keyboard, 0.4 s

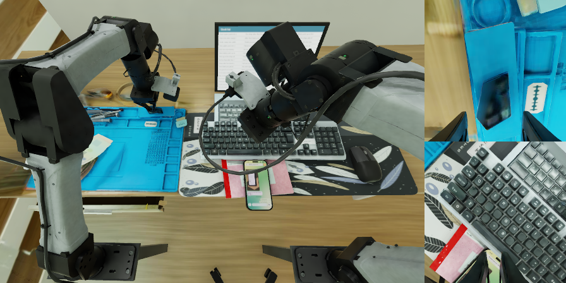R 78 385 238, -28 92 29, 73 0 69, 12. L -201 504 398, 0 100 -1, -6 -1 -100, 44. Camera 564, -1 89 45, 100 1 0

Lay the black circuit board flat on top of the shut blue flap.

R> x1 L> a14 r37 s19 x1
